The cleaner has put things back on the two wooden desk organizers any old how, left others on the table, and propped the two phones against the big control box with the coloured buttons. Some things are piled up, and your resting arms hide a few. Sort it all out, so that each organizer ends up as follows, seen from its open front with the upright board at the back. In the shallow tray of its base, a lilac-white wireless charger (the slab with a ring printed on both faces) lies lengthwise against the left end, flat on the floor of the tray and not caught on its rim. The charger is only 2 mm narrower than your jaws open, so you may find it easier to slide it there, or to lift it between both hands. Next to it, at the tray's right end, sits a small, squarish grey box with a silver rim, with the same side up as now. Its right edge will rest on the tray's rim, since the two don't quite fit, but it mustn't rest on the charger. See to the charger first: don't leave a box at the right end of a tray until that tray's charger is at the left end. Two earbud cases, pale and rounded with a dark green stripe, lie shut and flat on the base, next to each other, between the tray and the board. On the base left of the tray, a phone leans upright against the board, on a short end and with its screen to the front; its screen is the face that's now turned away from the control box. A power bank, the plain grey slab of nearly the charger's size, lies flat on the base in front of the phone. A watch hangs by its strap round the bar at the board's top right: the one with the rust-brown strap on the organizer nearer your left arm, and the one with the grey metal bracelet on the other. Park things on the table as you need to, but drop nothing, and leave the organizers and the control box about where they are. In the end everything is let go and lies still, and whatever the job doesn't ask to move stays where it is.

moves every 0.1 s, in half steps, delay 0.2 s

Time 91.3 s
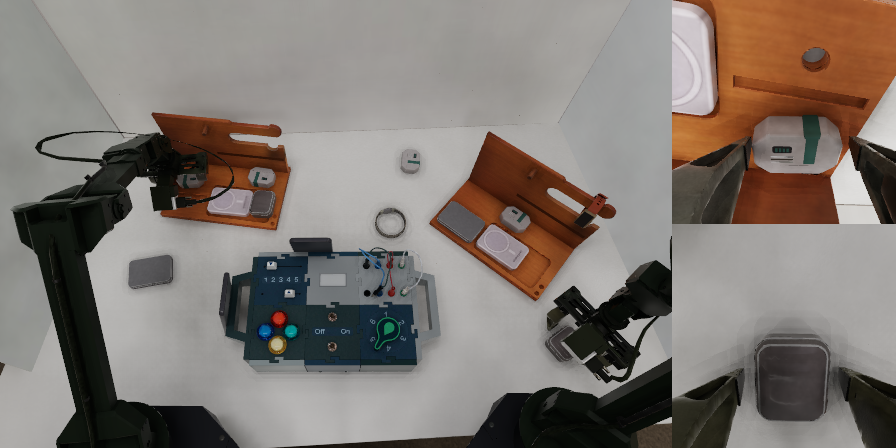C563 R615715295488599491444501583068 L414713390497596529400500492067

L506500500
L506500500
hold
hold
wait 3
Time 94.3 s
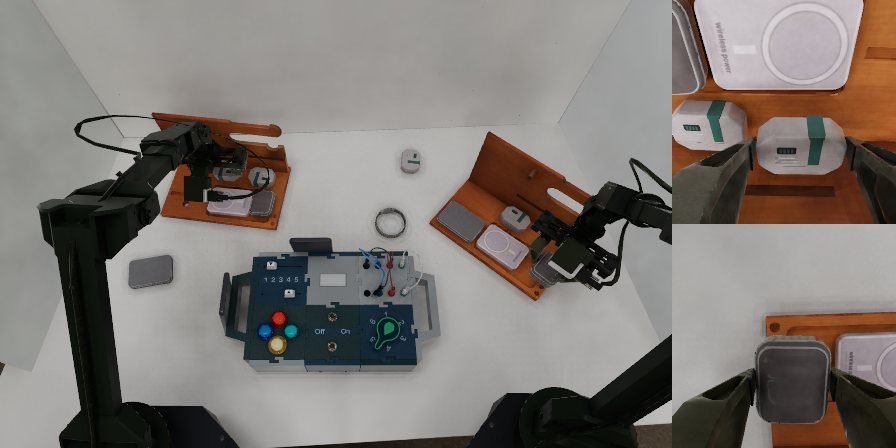C563 R607702329489599487427501568051 L438706391503596528401500511061

R497516524504496498490 L501508510
R495506520 L501502510
R495504518 L503504510
R497506516 L503506512
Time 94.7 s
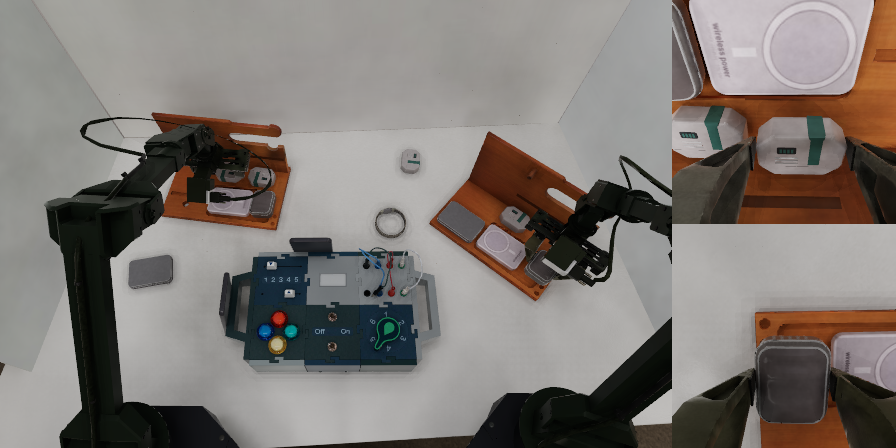C563 R607706331489598486426501567051 L439709391503596528401500511061

R497510516 L503506512
R499510514 L503506512
R497510514 L501506510
R497502514 L503502510
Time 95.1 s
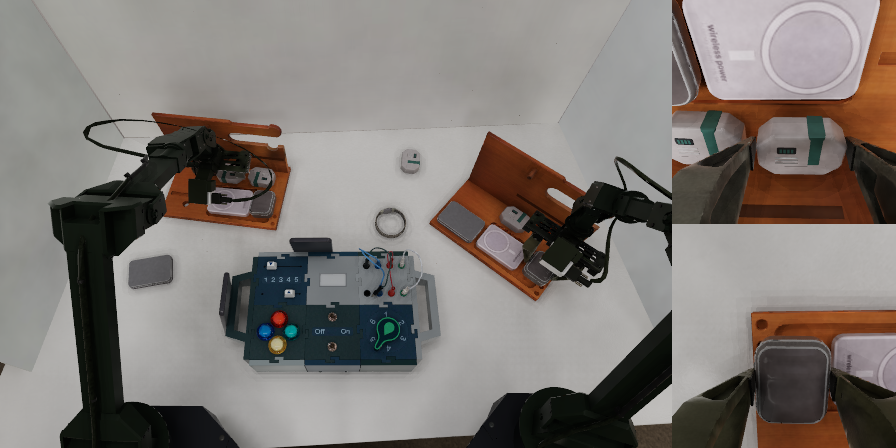C563 R607708331490599486426501567051 L439711392503596528401500511061

R497498512 L501498510
R497496512 L502496508
R495494512 L502494508
R497494512 L504494508
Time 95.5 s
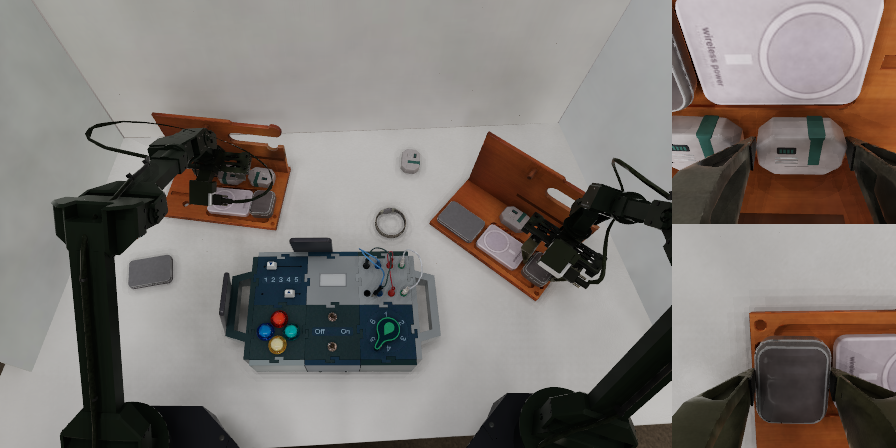C563 R607710331490599486426501567051 L439712392503596528401500511061

R497494512 L502494508
R497494512 L502496504
R498494508
R498496504
R500496504
